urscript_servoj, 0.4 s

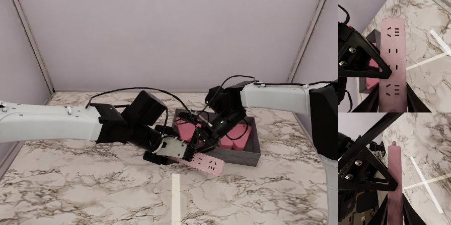R joints 33 118 90 -62 -61 -14, 253 -71 135, -45 75 -49, 47 -26 -84, 25. L joints -57 107 79 -20 12 62, 251 -35 132, 20 -67 -71, -77 34 -54, 45. Camera -168 -8 632, 77 0 -64, 1 -100 1
servoj([0.5689, 2.0517, 1.5693, -1.0757, -1.0635, -0.2494]) # right
rq_move(187) # right
servoj([-0.9881, 1.8685, 1.3841, -0.3468, 0.2169, 1.0908]) # left
rq_move(132) # left

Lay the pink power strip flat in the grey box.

servoj([0.5689, 2.0516, 1.5631, -1.0686, -1.0629, -0.2484]) # right
rq_move(255) # right
servoj([-0.9871, 1.8676, 1.3911, -0.3541, 0.2176, 1.0915]) # left
rq_move(74) # left
